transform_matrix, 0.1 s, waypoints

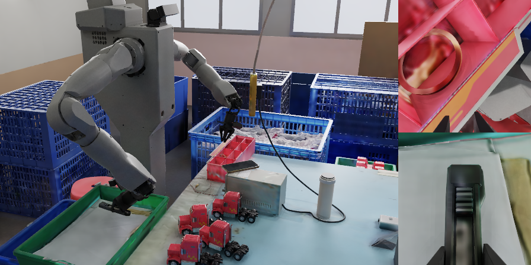R 63 -396 64, -75 7 -66, 10 99 -1, 27. L 325 307 152, -13 -48 -87, -62 -64 45, 17. Camera 923 -1714 962, -32 88 -34, 94 34 0
right matrix: -0.652 0.100 -0.751 0.063 0.071 0.995 0.071 -0.396 0.755 -0.007 -0.656 0.064; gripper: 0.027
left matrix: 0.772 -0.623 -0.127 0.325 -0.596 -0.640 -0.485 0.307 0.220 0.450 -0.865 0.152; gripper: 0.017

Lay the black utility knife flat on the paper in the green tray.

right matrix: -0.672 0.113 -0.732 0.079 0.078 0.994 0.082 -0.399 0.737 -0.002 -0.676 0.040; gripper: 0.000
left matrix: 0.768 -0.630 -0.115 0.333 -0.599 -0.643 -0.478 0.308 0.227 0.436 -0.871 0.152; gripper: 0.018
